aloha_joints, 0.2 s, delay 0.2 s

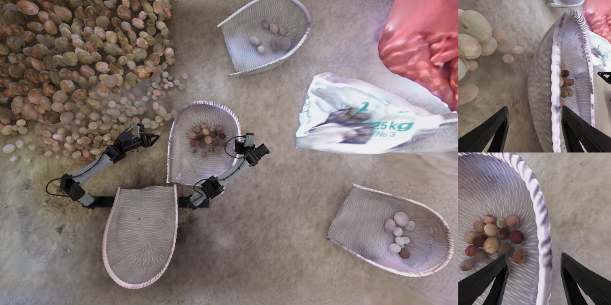R joints -53 126 111 -64 -46 -43, 377 -608 149, 66 32 -68, 6 -92 -38, 61. L joints -41 114 87 -8 12 -43, 403 -92 177, 46 -69 -56, -27 -71 65, 61. Camera 161 -542 1433, 12 0 -99, 0 -100 0
[-0.720, 1.990, 1.522, -0.143, 0.216, -0.757, 0.62, -0.925, 2.194, 1.941, -1.116, -0.808, -0.747, 0.62]

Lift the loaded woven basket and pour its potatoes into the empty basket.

[-0.746, 2.112, 1.599, 0.005, 0.244, -0.809, 0.62, -1.001, 2.234, 1.971, -1.215, -0.885, -0.808, 0.62]
